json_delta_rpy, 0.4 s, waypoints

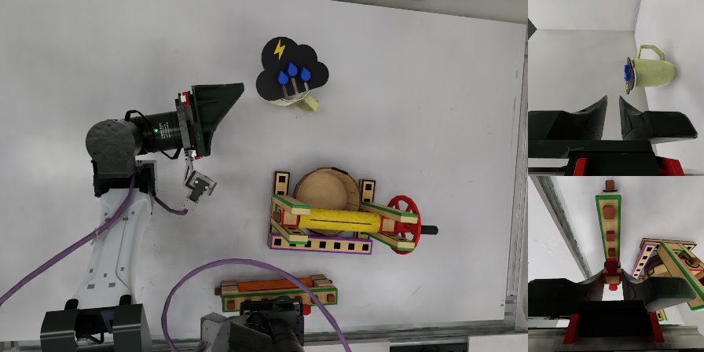R 181 70 119, -1 5 -100, 100 3 0, 31. L 543 168 166, 21 -98 0, 1 0 -100, 22. Camera 449 208 702, -5 -17 -98, 4 -99 16

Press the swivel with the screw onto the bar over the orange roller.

{"right": {"position": {"x": -0.9, "y": -0.4, "z": -6.3}, "rotation": {"roll": -0.9, "pitch": 0.5, "yaw": 0.0}, "grip": 0.23}, "left": {"position": {"x": 0.0, "y": 0.1, "z": 0.2}}}
